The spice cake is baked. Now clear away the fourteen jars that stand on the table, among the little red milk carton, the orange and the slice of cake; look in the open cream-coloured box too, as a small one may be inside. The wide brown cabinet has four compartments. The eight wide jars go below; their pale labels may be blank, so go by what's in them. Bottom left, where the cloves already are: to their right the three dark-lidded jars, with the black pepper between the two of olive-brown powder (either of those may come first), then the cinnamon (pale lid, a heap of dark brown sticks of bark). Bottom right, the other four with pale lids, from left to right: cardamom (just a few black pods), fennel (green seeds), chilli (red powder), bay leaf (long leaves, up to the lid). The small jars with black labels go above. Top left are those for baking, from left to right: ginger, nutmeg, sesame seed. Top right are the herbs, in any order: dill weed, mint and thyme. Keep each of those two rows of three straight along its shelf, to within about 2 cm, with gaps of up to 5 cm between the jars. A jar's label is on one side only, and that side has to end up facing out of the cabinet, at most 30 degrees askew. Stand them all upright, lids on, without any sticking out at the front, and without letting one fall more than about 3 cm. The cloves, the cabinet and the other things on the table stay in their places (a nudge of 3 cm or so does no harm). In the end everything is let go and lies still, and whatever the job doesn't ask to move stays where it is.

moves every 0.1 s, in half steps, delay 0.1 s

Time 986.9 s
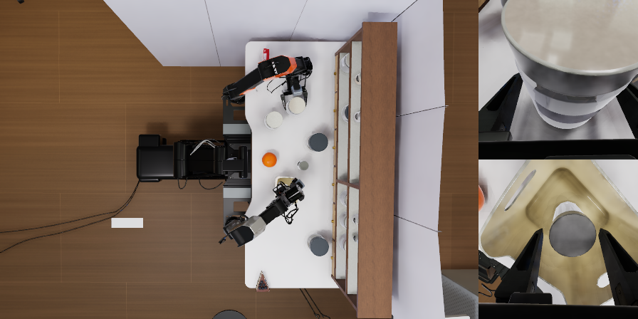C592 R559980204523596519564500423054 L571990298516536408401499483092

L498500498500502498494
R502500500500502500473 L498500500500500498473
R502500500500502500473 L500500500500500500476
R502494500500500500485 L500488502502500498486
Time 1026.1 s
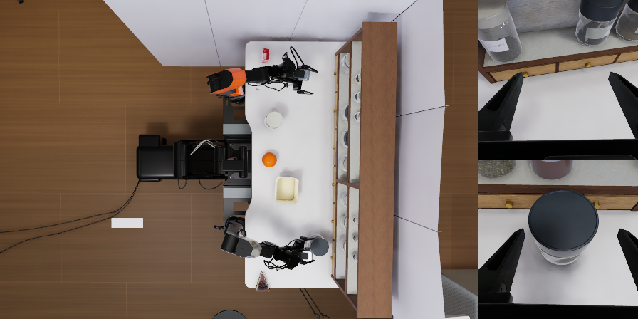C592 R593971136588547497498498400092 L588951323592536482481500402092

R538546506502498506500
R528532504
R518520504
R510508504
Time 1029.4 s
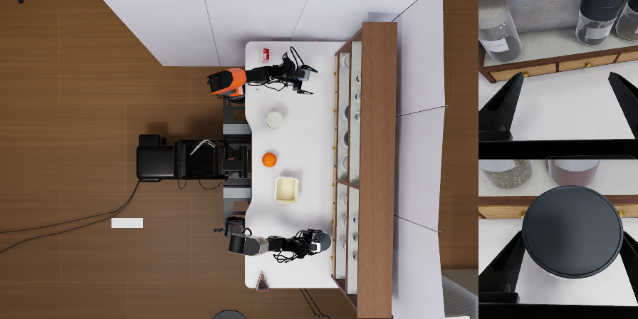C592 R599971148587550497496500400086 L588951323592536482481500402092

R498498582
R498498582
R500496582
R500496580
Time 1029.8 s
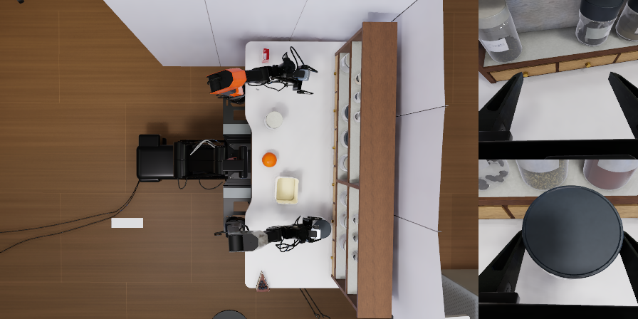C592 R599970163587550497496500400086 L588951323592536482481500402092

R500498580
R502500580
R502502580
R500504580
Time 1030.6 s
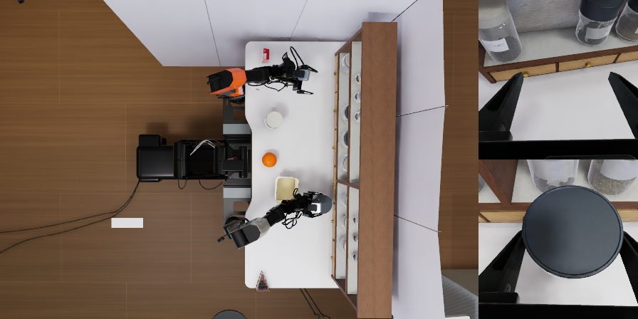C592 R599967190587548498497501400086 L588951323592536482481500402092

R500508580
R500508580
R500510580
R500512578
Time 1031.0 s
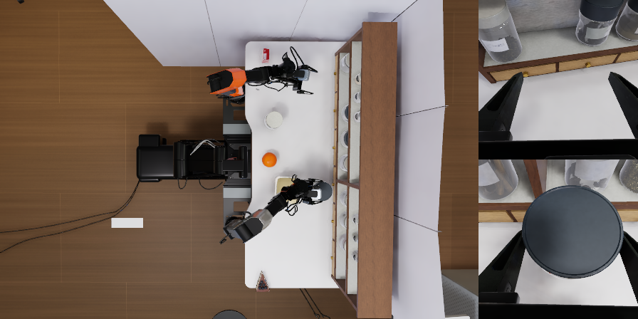C592 R599966206587549498497501400086 L588951323592536482481500402092

R500514578
R500514578
R498518578
R498520578
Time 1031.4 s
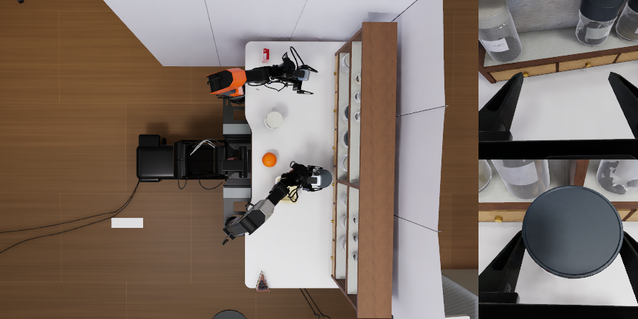C592 R599966219587549498497501400086 L588951323592536482481500402092

R496526572496500504490
R494530564496500504490
R494534552494498504490
R494536540494498504490
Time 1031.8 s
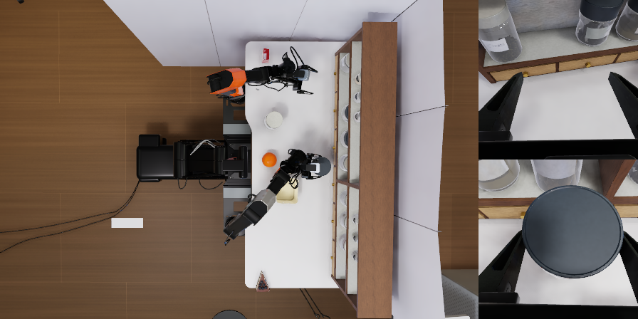C592 R597969234587550499498501400086 L588951323592536482481500402092

R496528522
R496526516
R496524514
R496522512
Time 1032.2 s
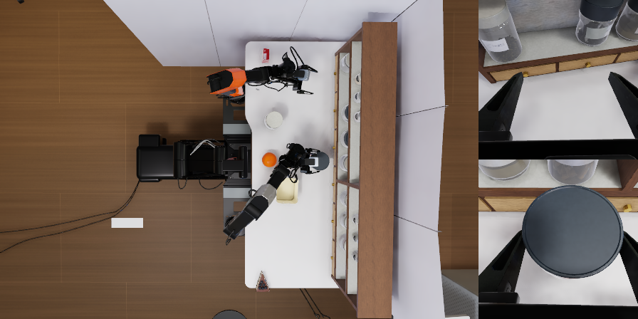C592 R597972237586550499498500400086 L588951323592536482481500402092

R498524508
R500522504
R500520502
R500522498
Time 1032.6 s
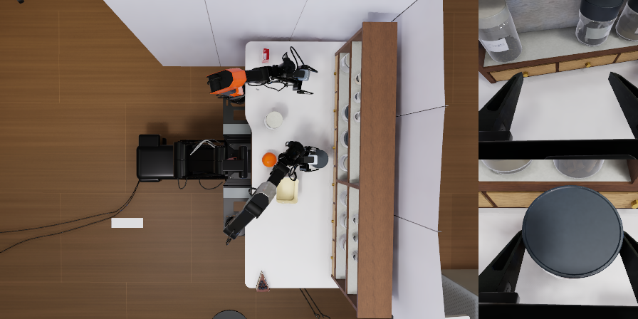C592 R596975239586550499499500400086 L588951323592536482481500402092

R500524498
R500520496
R500516496
R500514498
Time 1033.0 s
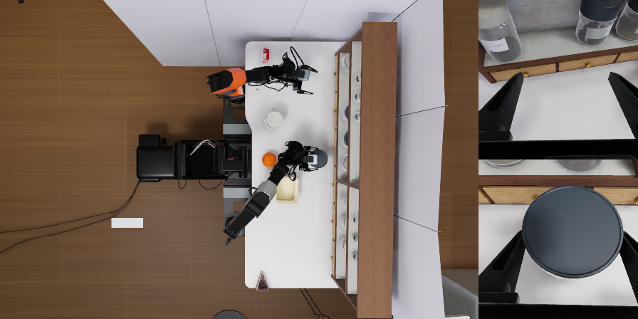C592 R596977239586550499498500400086 L588951323592536482481500402092

R500512498
R500510496
R500508496
R500508496
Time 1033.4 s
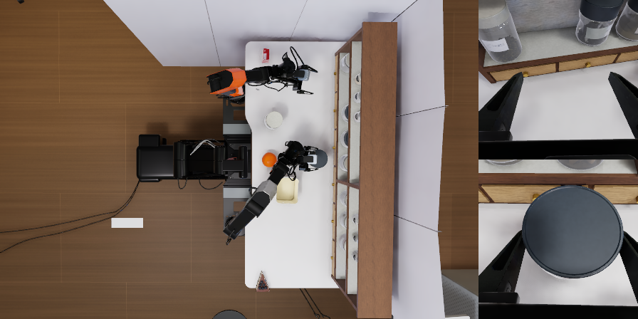C592 R596978239586550499498500400086 L588951323592536482481500402092

R500506498
R500504498
hold
hold
R500502500500500500514
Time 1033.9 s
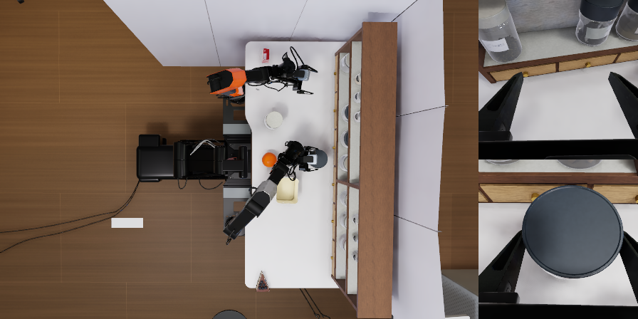C592 R596978239586550498498499400086 L588951323592536482481500402092

R500502500500498500509
R494490500500500500506
R488482500
R480466502
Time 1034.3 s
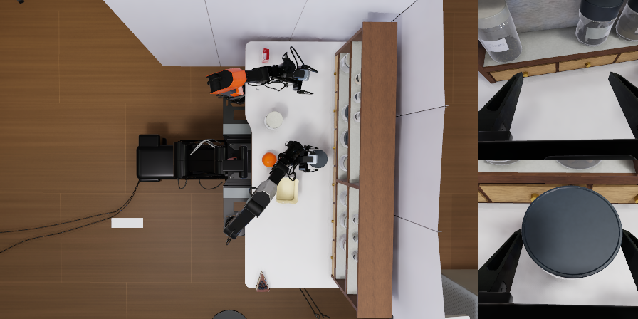C592 R596978239586551498498499400092 L588951323592536482481500402092

R474452504502496498500
R466454514502482504500
R460460522502472510500
R458466526502466512500
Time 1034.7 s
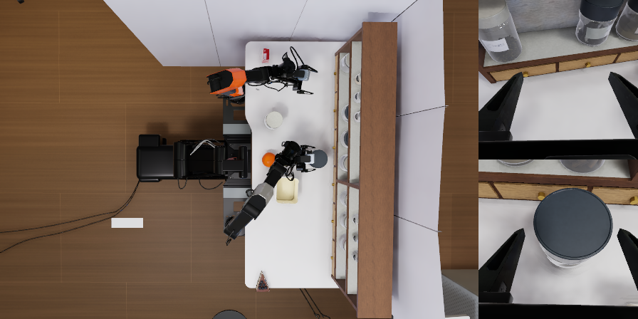C592 R590971241584554506508499400092 L588951323592536482481500402092

R460472526500464512500
R460478526500462510500
R462484526500462510500
R462488524498462508500
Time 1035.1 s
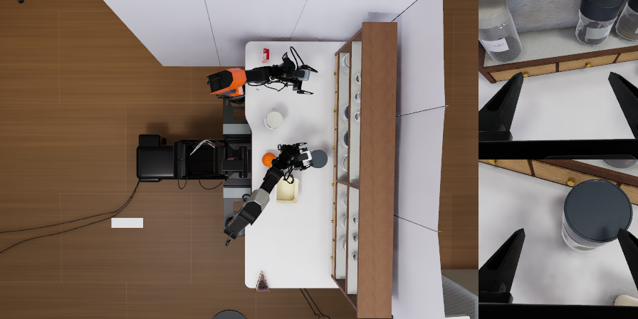C592 R582968247575561526534499406092 L588951323592536482481500402092

R464488524498462506500
R466490524500462506500
R466490524500462506500
R468492522500462504500
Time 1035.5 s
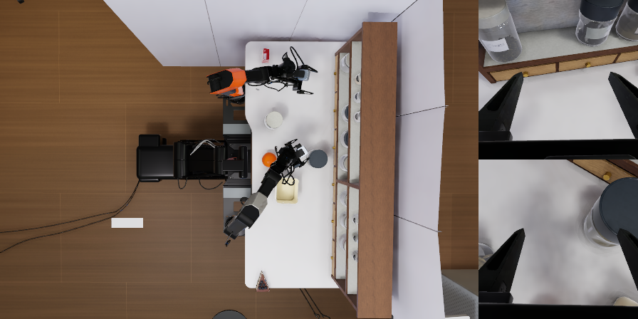C592 R576967252564564542556499417092 L588951323592536482481500402092

R468492522500462502500
R470494522500464500500
R470494522502464500500
R470494522502462500500
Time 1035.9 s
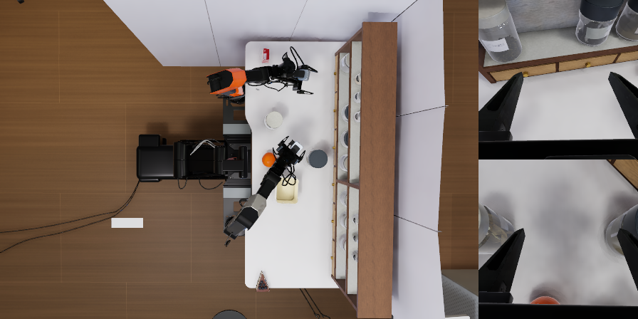C592 R568966258549565558577499436092 L588951323592536482481500402092

R472496520502464500500
R472494522506464498500
R470496522506462498500
R470498520506464498500
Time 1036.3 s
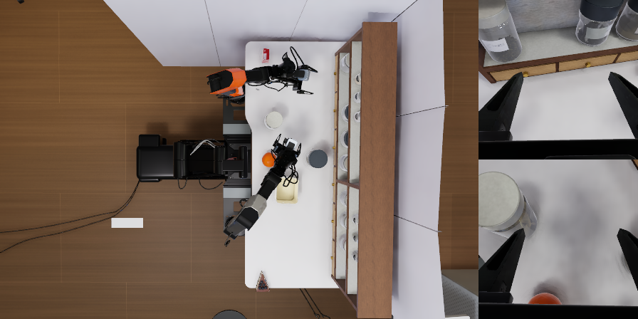C592 R560965264529563572593499463092 L588951323592536482481500402092

R472500522508464498500
R472500522508464500500
R472504522508466500500
R476506520508468500500
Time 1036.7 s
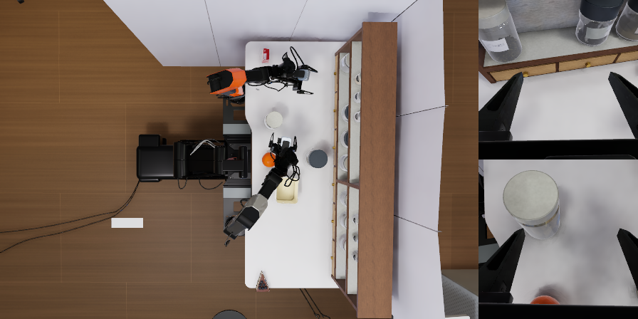C592 R554964268512559580599499486092 L588951323592536482481500402092

R480504518508474500500
R492504510506486500500
R494504508506488500500
R490502508506484502500
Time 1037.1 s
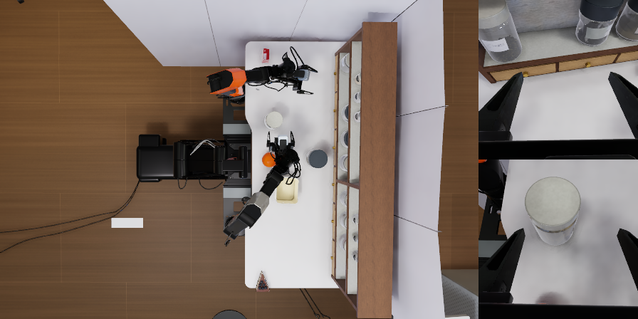C592 R550964271499555584600499501092 L588951323592536482481500402092

R492504508504486502500
R494506508502490500500
R492504508504488500500
R494502506504490502500
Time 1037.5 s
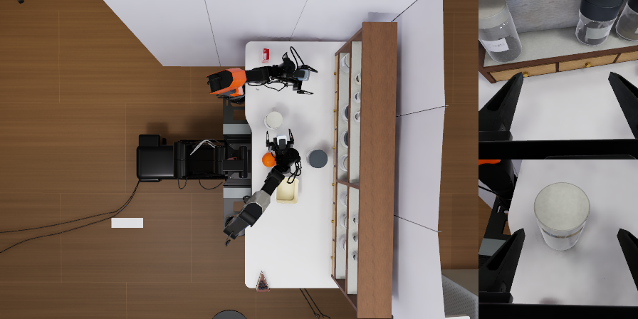C592 R547964273491552585599499511092 L588951323592536482481500402092

R496504506504492502500
R496502506504492500500
R498502502502494500500
hold
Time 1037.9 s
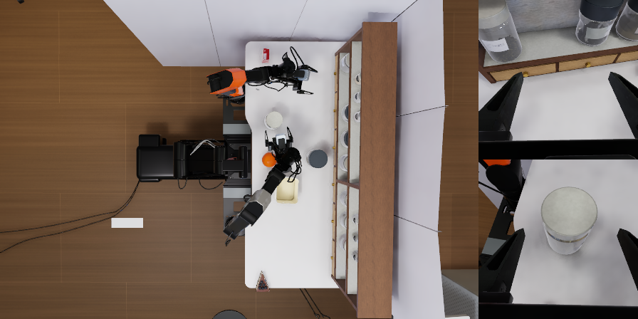C592 R546964274487550585599499516092 L588951323592536482481500402092

hold
hold
hold
hold
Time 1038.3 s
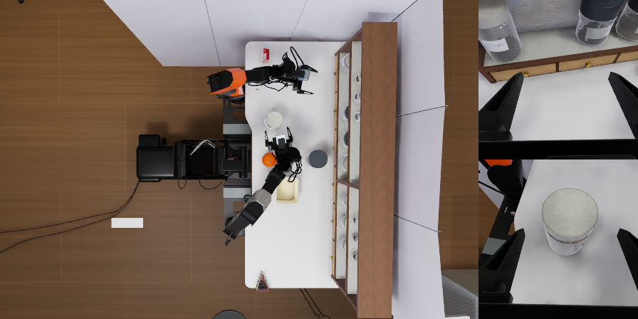C592 R546964274486550585599499516092 L588951323592536482481500402092

hold
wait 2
R498512514
R498524528
R494540542
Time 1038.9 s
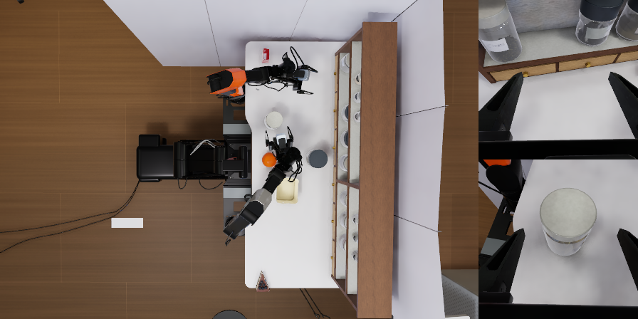C592 R547965276487549586599499516092 L588951323592536482481500402092

R490548550
R486546548
R488542542
R492530528
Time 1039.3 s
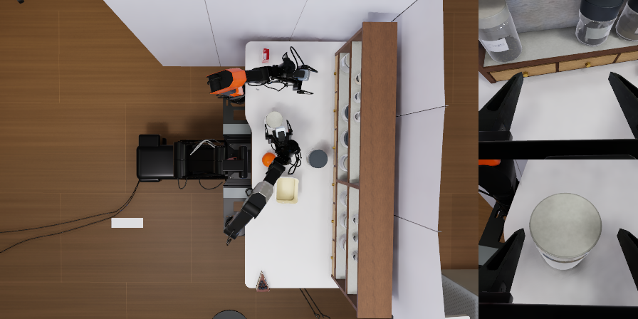C592 R546972284486549586599499516092 L588951323592536482481500402092

R492520518
R496510510500500500494
R496504506500500500494
R496502504500500500473
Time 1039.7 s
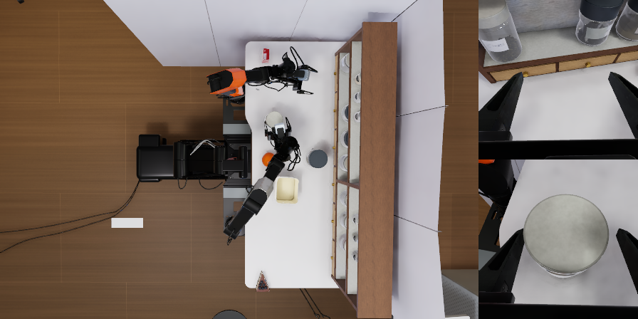C592 R546974286486550586599499516089 L588951323592536482481500402092

R494500502498500500476
R494486502498500500488
R494472504500500500489
R504456496502504500489
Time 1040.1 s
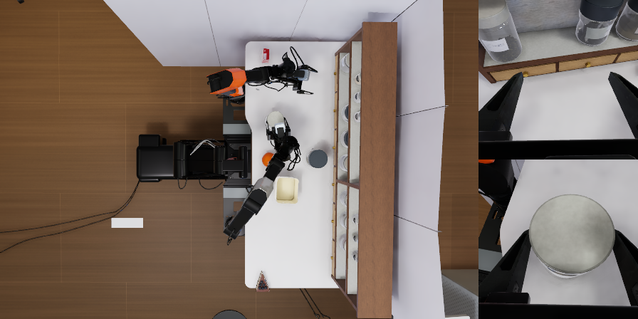C592 R546974286486551585599500516076 L588951323592536482481500402092

R512446488502510500489
R518444484502512498490
R518448484504512496490
R516466488504508498490
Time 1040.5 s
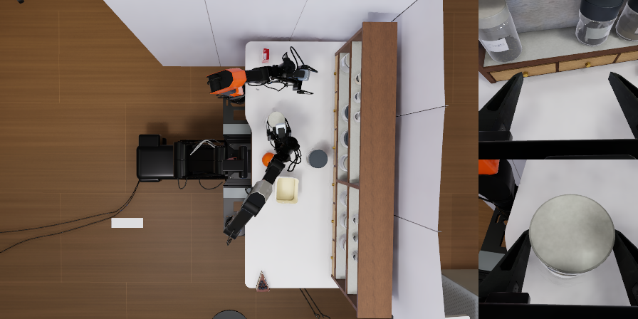C592 R547968284490551585599501512076 L588951323592536482481500402092

R506480494
R502490496
R502490498
R502490498
R502490498
R502492498
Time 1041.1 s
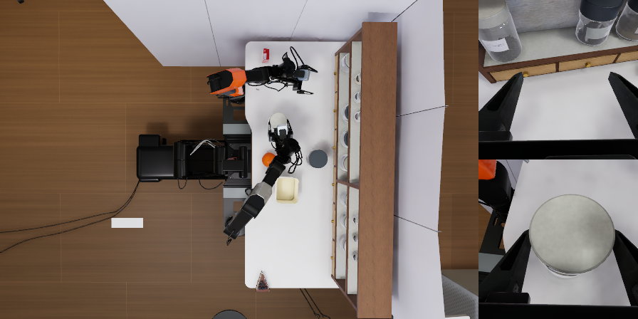C592 R548965283492551586600500509076 L588951323592536482481500402092

R502494500
hold
hold
hold
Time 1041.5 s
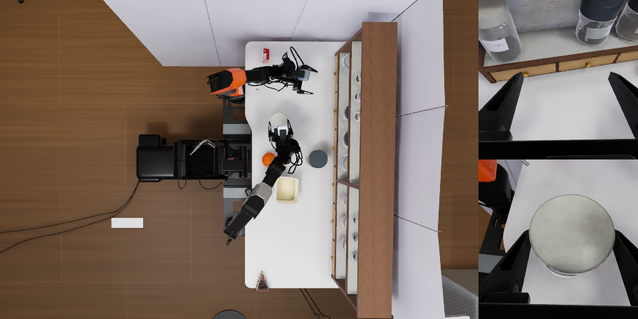C592 R548964283492550586600500509076 L588951323592536482481500402092

hold
R506496494500504500490
R510492488500508500490
R524476472500514500490
R534464462500520498490
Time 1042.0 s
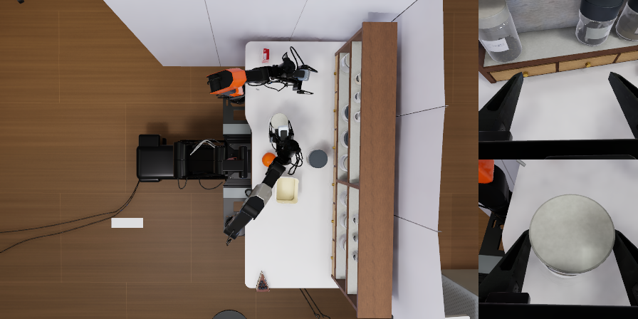C592 R550963281496551586600501504076 L588951323592536482481500402092

R542458452500526498490
R540454450502526498490
R538454448502526498490
R538456448502528498490
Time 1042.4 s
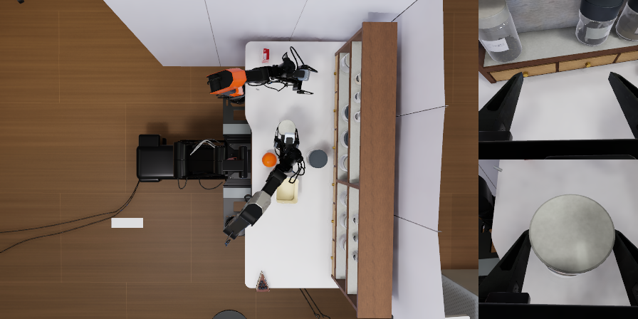C592 R558956273510551586599500488075 L588951323592536482481500402092

R538458446502528498490
R536458446502528498490
R536460444500530498490
R534462442500530498490
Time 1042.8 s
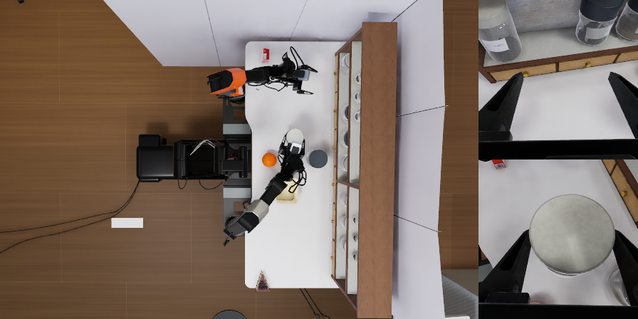C592 R566950263528551582595500468075 L588951323592536482481500402092

R534466440502530498490
R536468440502532498490
R536476438500534498490
R536484436500534498490
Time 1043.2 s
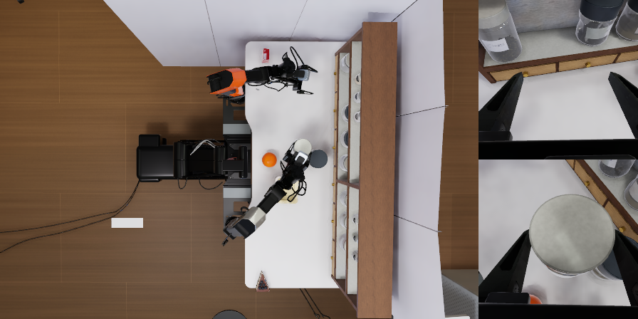C592 R575944250548550572583500444075 L588951323592536482481500402092

R534488436500532498490
R536490434500532498490
R534492434502534500490
R534496434502534500490
